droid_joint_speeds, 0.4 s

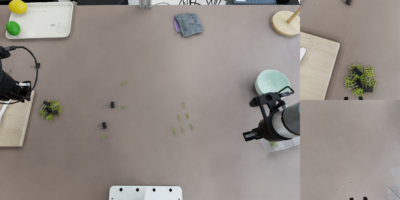R joints 29 -98 123 -74 110 56, 289 -374 102, 0 0 -100, 24 -97 0, 18. L joints -48 -94 -114 -97 -121 -68, 422 427 143, 0 0 -100, 25 -97 0, 18. Camera 181 -11 785, 34 -1 -94, -1 -100 1

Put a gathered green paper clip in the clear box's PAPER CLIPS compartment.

[-0.13, 0.63, -0.31, -0.28, -0.09, 0.13, 0.80, 0.00, 0.00, 0.00, 0.00, 0.00, 0.00, 0.80]
